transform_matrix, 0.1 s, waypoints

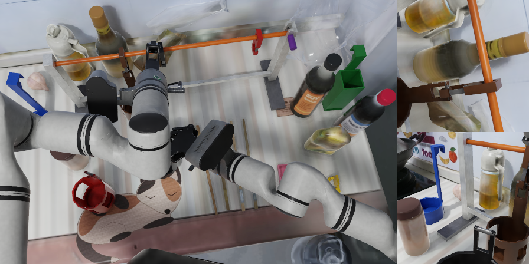R 359 130 134, 31 81 -50, 92 -38 -4, 5. L 500 182 229, 74 25 -62, 64 3 77, 24. Camera 137 6 892, 31 7 -95, 21 -98 0
right matrix: 0.226 0.923 0.311 0.359 0.446 -0.382 0.809 0.130 0.866 -0.044 -0.498 0.134; gripper: 0.005
left matrix: -0.213 0.637 0.741 0.500 0.968 0.033 0.250 0.182 0.134 0.770 -0.624 0.229; gripper: 0.024

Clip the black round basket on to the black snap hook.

right matrix: 0.361 0.846 0.391 0.443 0.448 -0.525 0.724 0.117 0.818 -0.086 -0.569 0.144; gripper: 0.000
left matrix: 0.136 0.713 0.688 0.487 0.878 -0.408 0.250 0.195 0.459 0.570 -0.682 0.239; gripper: 0.025
